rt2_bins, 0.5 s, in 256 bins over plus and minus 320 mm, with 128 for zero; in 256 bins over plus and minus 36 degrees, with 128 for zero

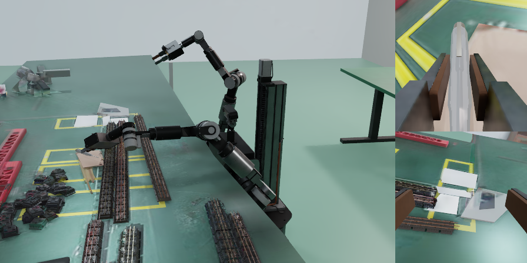R 417 -416 352, 88 -1 -47, 7 -99 15, 74. L 831 152 45, 69 -49 -53, -70 -62 -34, 15. Base. Camera 717 2123 835, -20 -92 -34, -98 21 0

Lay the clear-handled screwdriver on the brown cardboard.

0 128 128 128 128 128 128 0 128 128 125 128 127 127 159 128 128 128
